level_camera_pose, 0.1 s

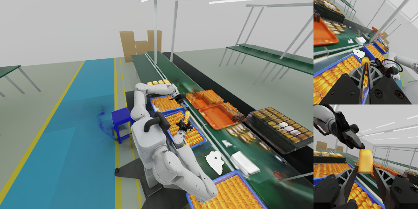R 286 745 650, 43 -13 90, 87 -21 -44, 40. L 288 692 703, 53 41 -75, -47 -59 -65, 5. Camera 1024, 0 67 75, 100 0 0
R572686413543487590587479456040 L572673426553541425453441435005

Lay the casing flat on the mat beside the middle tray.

R572686412543487590587479456000 L572673426553540425453441435023
